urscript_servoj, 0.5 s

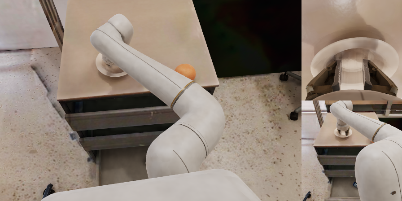R joints 23 35 19 49 -25 75 -125, 781 32 21, 36 5 -93, 22 97 14, 40. Camera 135 -2 760, 53 -8 -84, -15 -99 0
servoj([0.3973, 0.6178, 0.3258, 0.8584, -0.4398, 1.3153, -2.1889])
rq_move(196)

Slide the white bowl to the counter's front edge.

servoj([0.2613, 0.5300, 0.3796, 0.9958, -0.4071, 1.2753, -2.2366])
rq_move(197)
